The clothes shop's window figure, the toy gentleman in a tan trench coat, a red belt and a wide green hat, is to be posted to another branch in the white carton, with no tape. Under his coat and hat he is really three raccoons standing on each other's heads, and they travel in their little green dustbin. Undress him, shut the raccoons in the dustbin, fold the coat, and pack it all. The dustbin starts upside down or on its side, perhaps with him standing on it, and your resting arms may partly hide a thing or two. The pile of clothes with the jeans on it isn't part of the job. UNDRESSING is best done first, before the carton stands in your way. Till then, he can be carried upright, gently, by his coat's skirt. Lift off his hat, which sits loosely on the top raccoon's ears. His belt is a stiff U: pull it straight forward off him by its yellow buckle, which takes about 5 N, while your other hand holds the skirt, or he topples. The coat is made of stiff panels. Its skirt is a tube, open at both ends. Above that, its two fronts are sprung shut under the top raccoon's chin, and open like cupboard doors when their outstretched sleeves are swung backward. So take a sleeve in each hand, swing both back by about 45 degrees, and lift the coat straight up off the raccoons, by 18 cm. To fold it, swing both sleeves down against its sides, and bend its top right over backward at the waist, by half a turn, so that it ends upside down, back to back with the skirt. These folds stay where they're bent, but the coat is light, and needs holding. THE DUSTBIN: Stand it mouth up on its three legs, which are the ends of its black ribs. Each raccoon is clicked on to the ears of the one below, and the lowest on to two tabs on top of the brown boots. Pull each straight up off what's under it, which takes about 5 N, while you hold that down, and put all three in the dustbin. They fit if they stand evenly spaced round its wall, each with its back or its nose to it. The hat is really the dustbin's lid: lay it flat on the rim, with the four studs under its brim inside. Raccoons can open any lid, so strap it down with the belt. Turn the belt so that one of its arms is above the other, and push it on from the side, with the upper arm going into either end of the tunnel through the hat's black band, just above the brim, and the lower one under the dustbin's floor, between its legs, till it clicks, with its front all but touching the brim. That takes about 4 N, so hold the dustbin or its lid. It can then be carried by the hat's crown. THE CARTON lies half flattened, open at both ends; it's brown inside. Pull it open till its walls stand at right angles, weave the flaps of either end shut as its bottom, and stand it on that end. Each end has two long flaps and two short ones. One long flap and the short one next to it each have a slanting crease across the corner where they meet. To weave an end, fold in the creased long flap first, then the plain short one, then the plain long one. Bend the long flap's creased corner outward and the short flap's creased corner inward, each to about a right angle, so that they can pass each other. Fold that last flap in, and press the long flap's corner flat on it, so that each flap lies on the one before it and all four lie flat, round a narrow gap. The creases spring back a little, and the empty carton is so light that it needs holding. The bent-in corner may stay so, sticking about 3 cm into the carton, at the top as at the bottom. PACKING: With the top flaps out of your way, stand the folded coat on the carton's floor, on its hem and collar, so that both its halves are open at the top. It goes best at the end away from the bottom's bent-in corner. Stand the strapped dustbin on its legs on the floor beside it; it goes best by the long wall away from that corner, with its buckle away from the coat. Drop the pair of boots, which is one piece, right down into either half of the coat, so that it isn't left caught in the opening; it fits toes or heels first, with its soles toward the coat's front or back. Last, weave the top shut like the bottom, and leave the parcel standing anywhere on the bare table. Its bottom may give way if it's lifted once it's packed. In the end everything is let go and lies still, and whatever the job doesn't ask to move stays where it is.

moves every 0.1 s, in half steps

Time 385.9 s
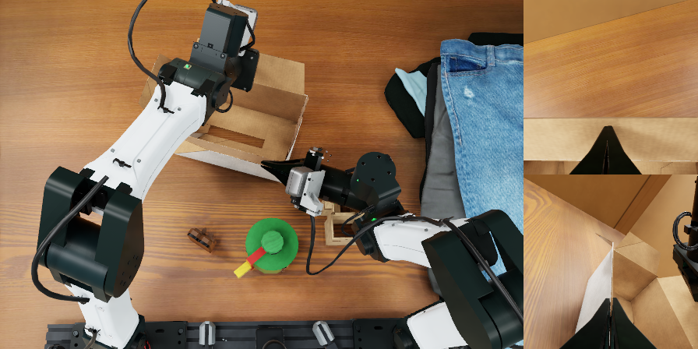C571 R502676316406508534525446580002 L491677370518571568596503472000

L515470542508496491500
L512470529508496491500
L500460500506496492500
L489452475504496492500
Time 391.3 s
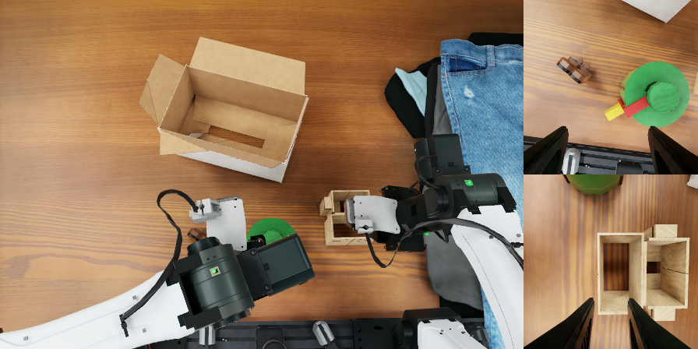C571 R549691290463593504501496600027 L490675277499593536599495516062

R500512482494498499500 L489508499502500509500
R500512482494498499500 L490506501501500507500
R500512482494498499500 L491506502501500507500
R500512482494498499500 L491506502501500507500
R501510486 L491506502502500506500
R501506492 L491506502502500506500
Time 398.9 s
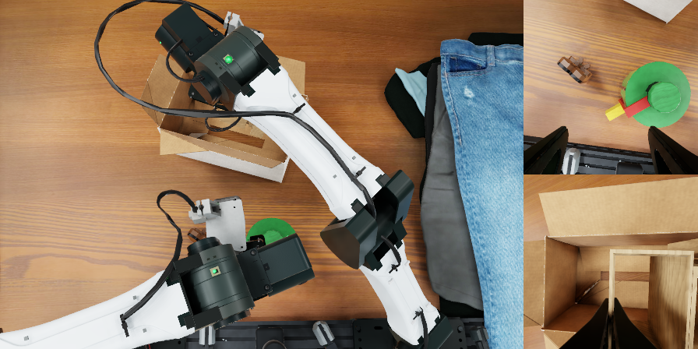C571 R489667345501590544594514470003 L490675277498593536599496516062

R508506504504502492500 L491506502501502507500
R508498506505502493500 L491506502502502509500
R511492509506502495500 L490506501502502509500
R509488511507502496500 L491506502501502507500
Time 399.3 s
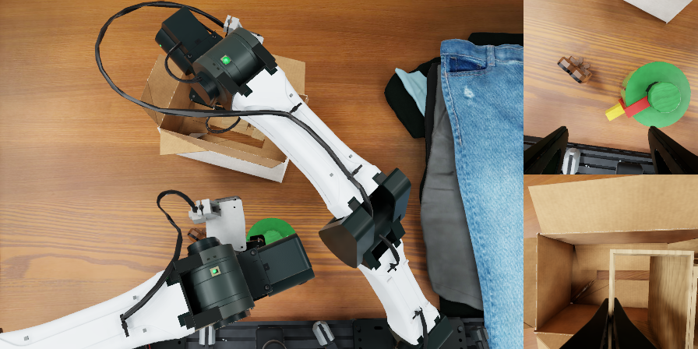C571 R489669344502591542595512470003 L490675277498593536599496516062

R509488511507502496500 L491506502502502506500
R509488511507502496500 L491506502502502509500
R509488511507502496500 L490506501502502509500
R509488511507502496500 L490506501502502509500
R508488509507502496500 L491506502501502507500
R505490509506502498500 L491506502501502507500
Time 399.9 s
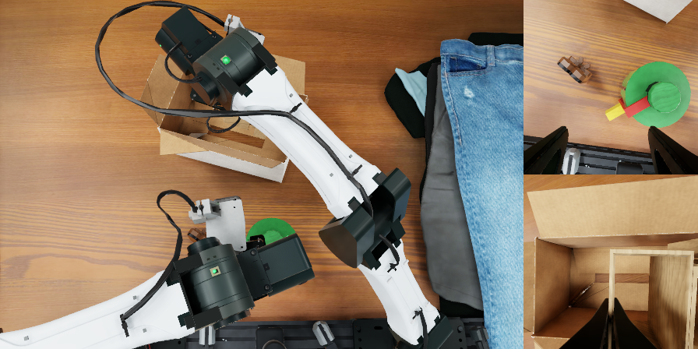C571 R490669345504590544595510469003 L490675277498593536599496516062

R502492506 L491506502502502509500
R501492504 L490506501502502509500
R500492503 L491506502501502507500
R500492503 L491506502502502506500
R500492503 L491506502501502507500
R500492503 L490506501502502509500
R500492503 L490506501502502509500
R500492503 L490506501501502507500
R500492503 L491506502501502507500
R500494503 L491506502502502509500
R498492501 L490506501502502509500
R503488510499498506500 L490506501501502507500
R507484518499498508500 L491506502502502506500
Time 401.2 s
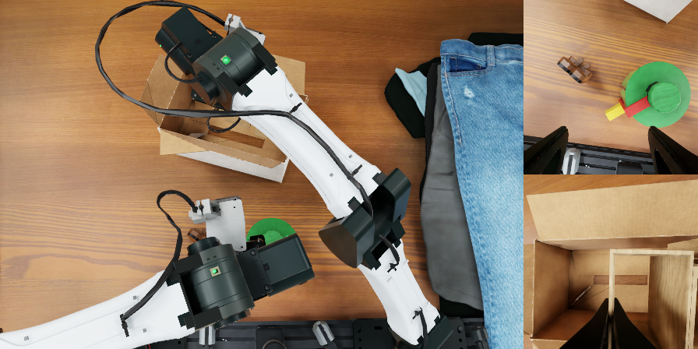C571 R490668345505589545595510469003 L490675277498593536599496516062

R510504515491498505500 L491506502501502507500
R513528513484496500500 L490506501502502509500
R518554509482496497500 L490506501502502509500
R517564504483496498500 L490506501501502507500
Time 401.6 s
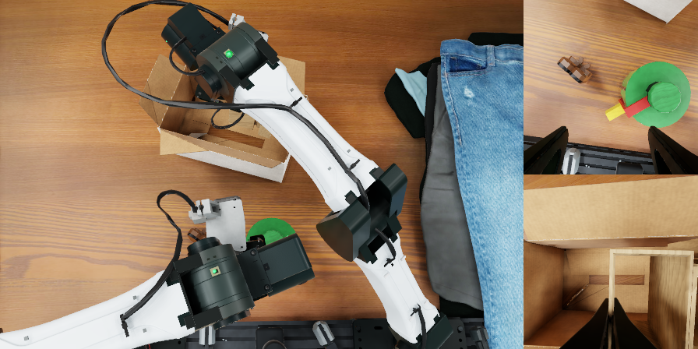C571 R492673347506592540595507469003 L490675277498593536599496516062

R516566497489496499500 L491506502501502507500
R516554494491496502500 L491506502502502509500
R517532496498496507500 L490506501502502509500
R516516500503498510500 L491506502501502507500
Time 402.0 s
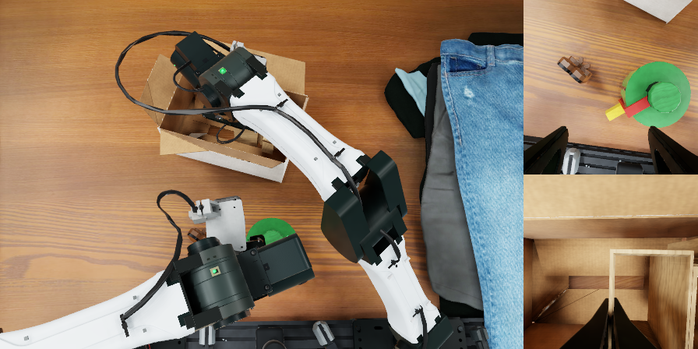C571 R493689346510594534595501469003 L490675277498593536599496516062

R516512500505498509500 L491506502502502506500
R516518500501498507500 L491506502502502509500
R514522501 L490506501502502509500
R513522503 L490506501502502509500
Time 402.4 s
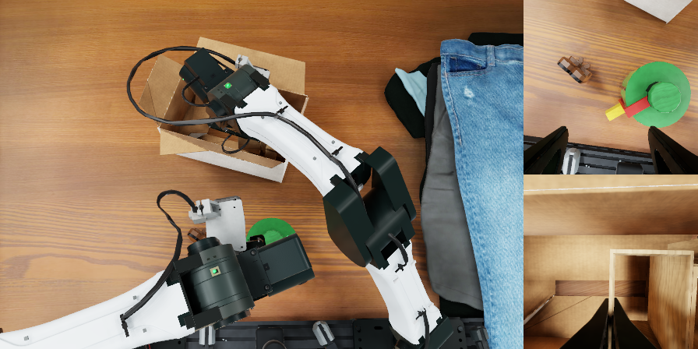C571 R495699345509593535595502470003 L490675277498593536599496516062

R510522502498498504500 L491506502501502507500
R507522502 L491506502502502506500
R504512505 L491506502501502507500
R504510502 L490506501502502509500
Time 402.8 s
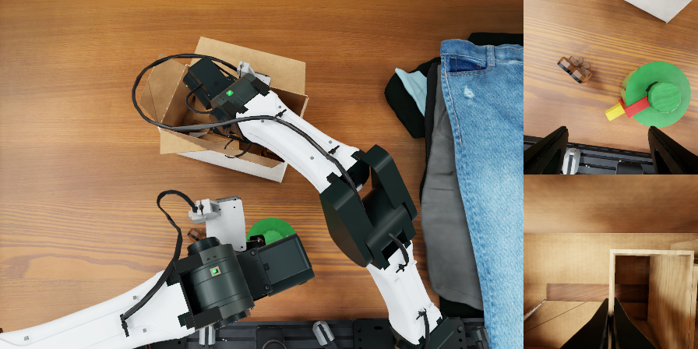C571 R495703345508593535595503470003 L490675277498593536599496516062

R503508495497500500500 L490506501502502509500
R501508489498500494500 L490506501502502509500
R502506490 L491506502501502507500
R505506493 L491506502502502506500
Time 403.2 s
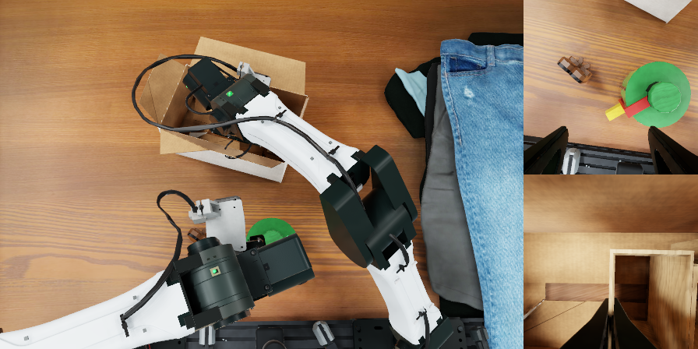C571 R496703345509593535595502470003 L490675277498593536599496516062

R503506497 L491506502501502507500
R502506496 L490506501502502509500
R502506496 L490506501502502509500
R502506496 L490506501501502507500
R502506496 L491506502501502507500
R500506497 L491506502502502509500
R500506497 L490506501502502509500
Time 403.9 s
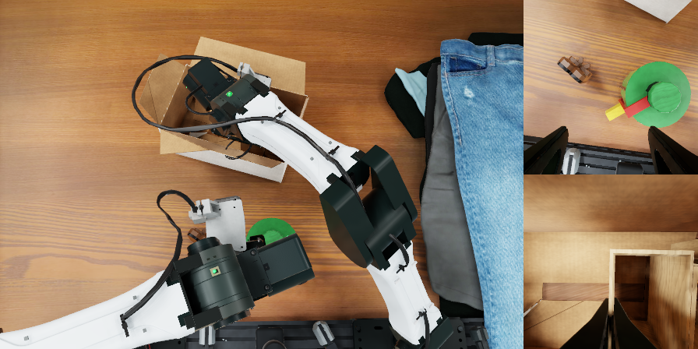C571 R496703344510593535595501470003 L490675277498593536599496516062

R499506498 L491506502501502507500
R499506498 L491506502502502506500
R499506498 L491506502501502507500
R500506500 L490506501502502509500
R500506500500500500519 L490506501502502509500
R500506500500500500519 L491506502501502507500
